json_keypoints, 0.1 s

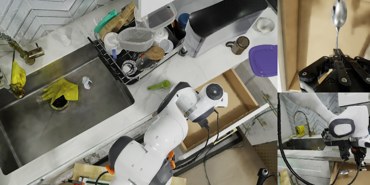R 507 -304 228, 6 -5 -100, 67 74 0, 7. Camera 151 -42 1692, 25 4 -97, 15 -99 0
{"arm": {"points": [499.9, -297.2, 348.0, 498.3, -313.6, 228.4, 516.1, -293.8, 228.4]}}

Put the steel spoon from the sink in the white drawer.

{"arm": {"points": [523.5, -313.5, 273.7, 523.9, -328.2, 154.2, 537.5, -313.1, 154.1]}}
